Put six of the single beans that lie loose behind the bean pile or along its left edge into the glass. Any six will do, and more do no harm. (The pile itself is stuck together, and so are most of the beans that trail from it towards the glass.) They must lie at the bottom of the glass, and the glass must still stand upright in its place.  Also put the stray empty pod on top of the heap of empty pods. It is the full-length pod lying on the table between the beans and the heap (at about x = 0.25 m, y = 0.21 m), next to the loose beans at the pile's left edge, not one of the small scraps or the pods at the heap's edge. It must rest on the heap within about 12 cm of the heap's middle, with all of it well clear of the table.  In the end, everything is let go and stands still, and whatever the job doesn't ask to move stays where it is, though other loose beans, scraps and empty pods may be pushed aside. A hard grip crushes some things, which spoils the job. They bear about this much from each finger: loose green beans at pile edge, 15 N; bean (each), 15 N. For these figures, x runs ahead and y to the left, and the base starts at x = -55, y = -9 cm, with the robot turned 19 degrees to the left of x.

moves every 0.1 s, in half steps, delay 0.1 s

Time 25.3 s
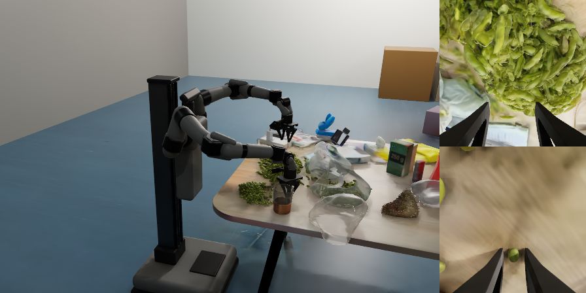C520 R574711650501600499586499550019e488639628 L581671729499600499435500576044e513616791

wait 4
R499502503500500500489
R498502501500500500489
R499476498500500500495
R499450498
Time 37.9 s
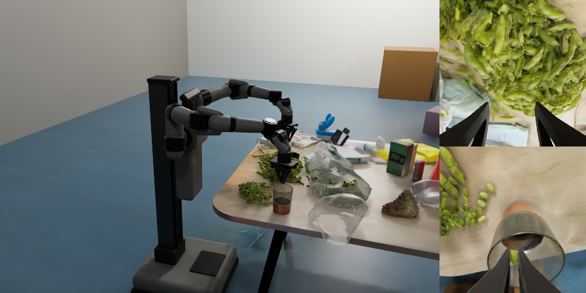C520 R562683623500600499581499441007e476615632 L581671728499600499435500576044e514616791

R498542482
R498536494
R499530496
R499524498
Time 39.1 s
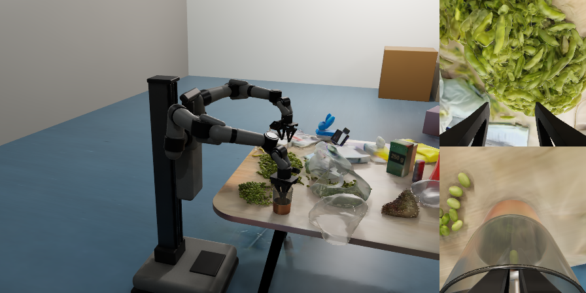C520 R562696618501600497580498440008e477622628 L581671728499600499435500576044e514616791

hold
hold
hold
hold
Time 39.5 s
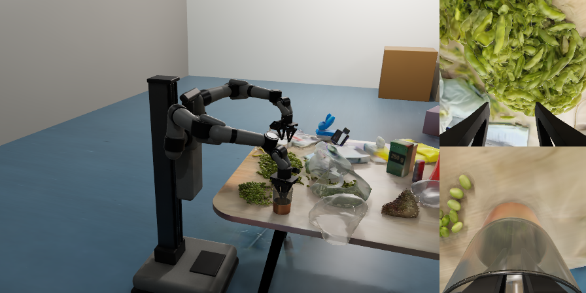C520 R562696619501600498581498441013e477622629 L581671728499600499435500576044e514616791

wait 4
R499464503
R499426503
R498398520499504498516
R500388538497506497516
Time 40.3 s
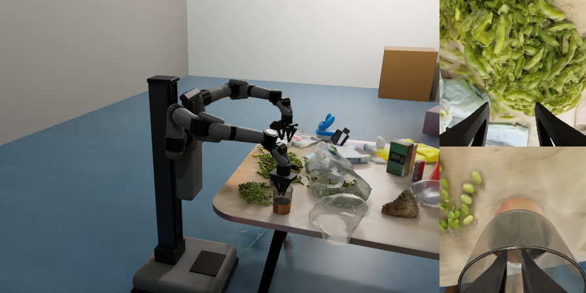C520 R560690620499600499580500440016e476619630 L581671728499600499435500576044e514616791

R494424559497504499508
R491460570499504498500
R491482578
R490498575498502501500
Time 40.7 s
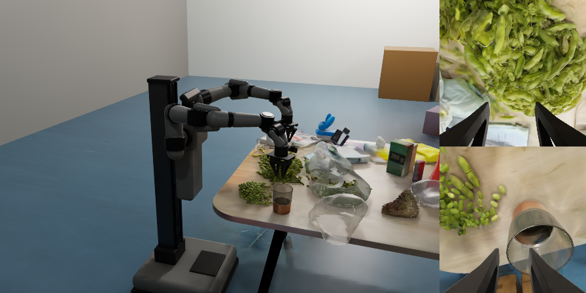C520 R559676631501600499578499437027e474612633 L581671728499600499435500576044e514616791

R491506570
R490512575497502499500
R494508546
R492514542
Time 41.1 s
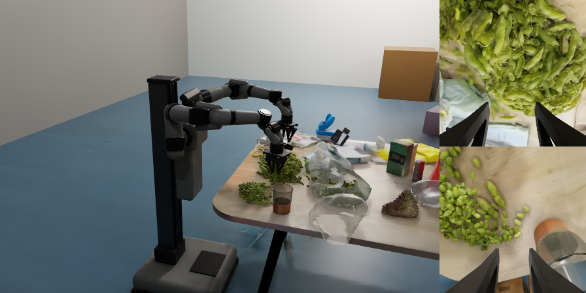C520 R556679644500600499576499436027e475611635 L581671728499600499435500576044e514616791

R494518552499504498500
R489528571
R494520548
R493522544501500502500
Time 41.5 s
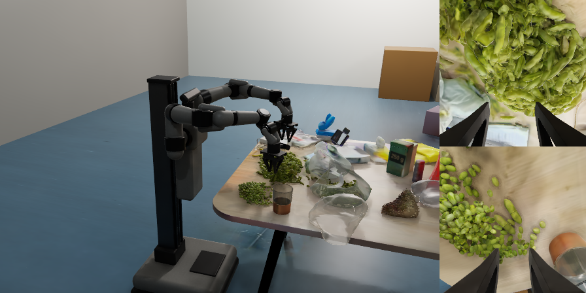C520 R555682655501600499575499434027e478614635 L581671728499600499435500576044e514616791

R492526553498504501500
R488536567498504501500
R491528551
R491528543e523514512
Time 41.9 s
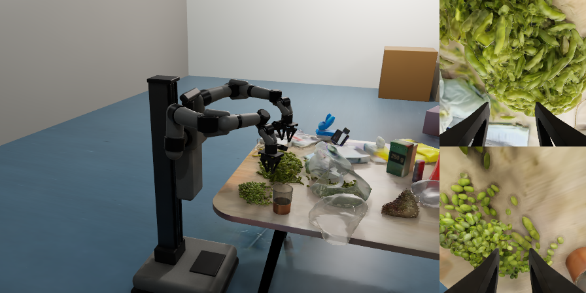C520 R553687665501600498574498432027e484619634 L581671728499600499435500576044e514616791

R489532550500502500500e531526511
R490538562498502501500
R493528542
R489534544501500504500
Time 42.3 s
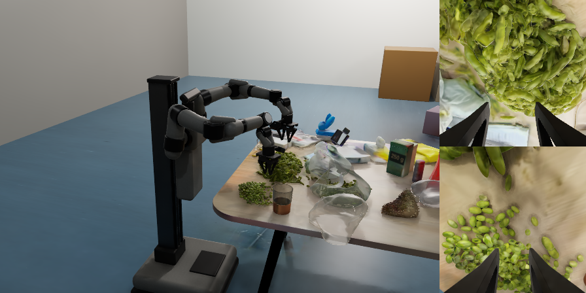C520 R552693674501600498572498431027e490626636 L581671728499600499435500576044e514616791

R491534545e522510522
R491542549501502502500e519490534
R496526533
R507514517
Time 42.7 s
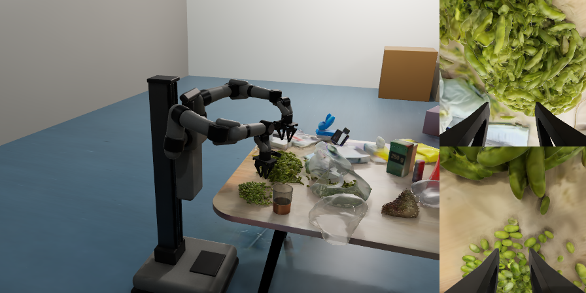C520 R548702682498600499572501430027e494629639 L581671728499600499435500576044e514616791

R509520508e502480520
R504526505e500476521
R501518504
R509508508
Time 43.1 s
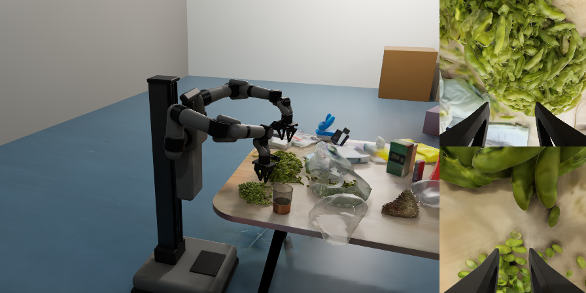C520 R548707683499600498571500430027e494626642 L581671728499600499435500576044e514616791

R504512505e501484516
R503512503e500480521
R501510504
R504510505
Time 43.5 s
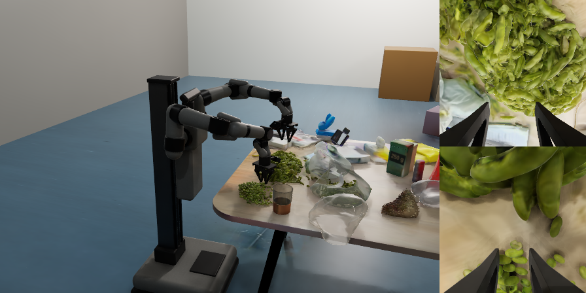C520 R549709684500600499571499430027e495624644 L581671728499600499435500576044e514616791

R501510502
R501504504
R503504501e501490510
Re501490510
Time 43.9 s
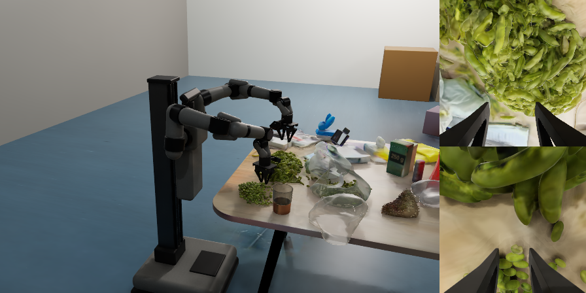C520 R550710684500600499572499430027e495624644 L581671728499600499435500576044e514616791

hold
hold
hold
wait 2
R500500500497500499486
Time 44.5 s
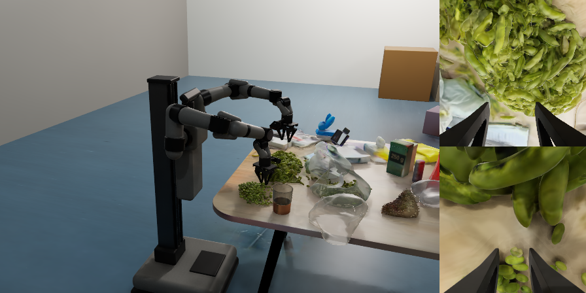C520 R550711684500600499572499430027e495623645 L581671728499600499435500576044e514616791

R501500502500500500486
R500474500500500500494
R501450497
R501414485497484499500
